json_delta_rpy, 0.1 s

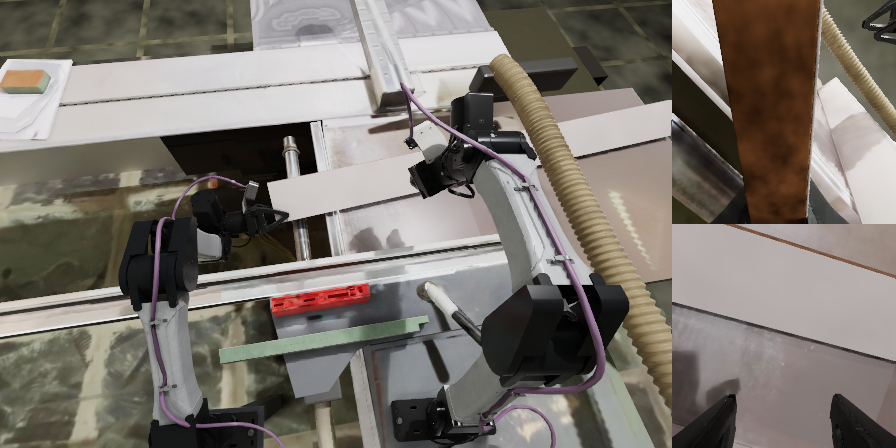R 462 -233 181, 43 11 -90, 44 -89 10, 48. L 465 86 19, 16 -99 -4, -60 -13 79, 17. Camera 93 -6 760, 42 -5 -91, -6 -100 3

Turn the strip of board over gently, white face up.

{"right": {"position": {"x": 10.4, "y": -5.8, "z": -3.6}, "rotation": {"roll": 0.7, "pitch": -0.3, "yaw": -1.7}, "grip": 0.54}, "left": {"position": {"x": -0.1, "y": 0.3, "z": -1.3}, "rotation": {"roll": -0.7, "pitch": 4.1, "yaw": 0.1}, "grip": 0.00}}
